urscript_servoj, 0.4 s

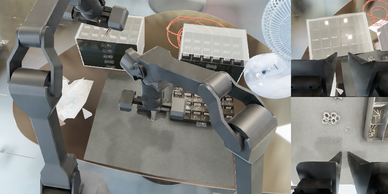R joints 48 114 87 -64 1 49, 248 37 48, -1 -3 -100, -3 -100 3, 10. L joints 1 109 111 -66 5 9, 453 229 208, 44 -7 -89, -15 -99 0, 23. Camera -119 -1 702, 55 9 -83, 16 -99 0
servoj([0.8293, 1.9868, 1.5119, -1.1232, 0.0112, 0.8582]) # right
rq_move(225) # right
servoj([0.0260, 1.8994, 1.9306, -1.1445, 0.0787, 0.1602]) # left
rq_move(187) # left

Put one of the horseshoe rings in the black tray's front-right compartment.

servoj([0.5707, 1.6937, 1.1451, -1.0415, 0.0120, 0.5802]) # right
rq_move(236) # right
rq_move(183) # left
